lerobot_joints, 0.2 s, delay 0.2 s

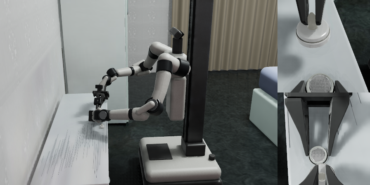R joints -21 46 -29 -118 13 32 -56, 506 -40 66, 11 74 -67, 99 -14 0, 6. L joints -21 32 -32 -86 12 -3 -71, 507 7 11, -13 -89 -45, -99 14 0, 28. Torso joints 243. Base. Camera 414 1811 826, -8 -94 -34, -100 8 0
{"right_j1.pos": -20.5, "right_j2.pos": 46.2, "right_j3.pos": -28.9, "right_j4.pos": -118.3, "right_j5.pos": 12.8, "right_j6.pos": 32.5, "right_j7.pos": -55.8, "right_grip.pos": 7, "left_j1.pos": -21.2, "left_j2.pos": 31.6, "left_j3.pos": -31.6, "left_j4.pos": -86.4, "left_j5.pos": 12.0, "left_j6.pos": -2.6, "left_j7.pos": -71.4, "left_grip.pos": 31, "t1.pos": 243.0, "forward.pos": 0.0, "left.pos": 0.0, "turn_left.pos": 0.0}

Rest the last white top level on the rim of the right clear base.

{"right_j1.pos": -20.3, "right_j2.pos": 46.8, "right_j3.pos": -28.7, "right_j4.pos": -118.9, "right_j5.pos": 13.2, "right_j6.pos": 32.5, "right_j7.pos": -55.8, "right_grip.pos": 3, "left_j1.pos": -21.4, "left_j2.pos": 31.5, "left_j3.pos": -31.5, "left_j4.pos": -86.5, "left_j5.pos": 12.0, "left_j6.pos": -2.3, "left_j7.pos": -71.4, "left_grip.pos": 26, "t1.pos": 243.0, "forward.pos": 0.0, "left.pos": 0.0, "turn_left.pos": 0.0}
